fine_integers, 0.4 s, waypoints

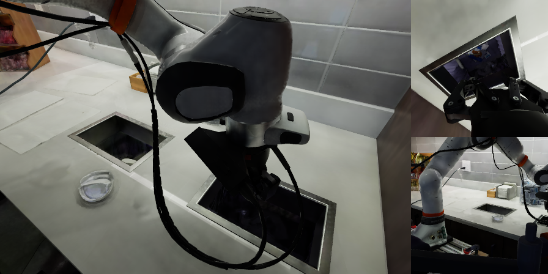R 532 -492 31, 13 -6 -99, 40 91 0, 65. Camera 233 -577 399, 66 44 -61, 57 -82 2
53166,-49221,3131,6214,29419,-442,6519

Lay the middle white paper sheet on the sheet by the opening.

52912,-49064,3115,6238,29415,-472,6585
